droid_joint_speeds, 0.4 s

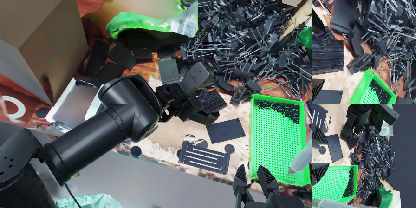R joints 34 -49 24 -156 -42 20 -66, 315 -202 139, 89 -13 -43, -14 -99 0, 33. L joints -62 7 -78 -62 48 33 -13, 556 -166 14, 31 -67 -67, -91 -42 0, 80. Camera 155 17 770, 48 -3 -88, -7 -100 0

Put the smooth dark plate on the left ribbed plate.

[0.00, 0.00, 0.00, 0.00, 0.00, 0.00, 0.00, 0.65, 0.10, 0.15, 0.27, -0.29, 0.22, 0.17, 0.57, 0.15]
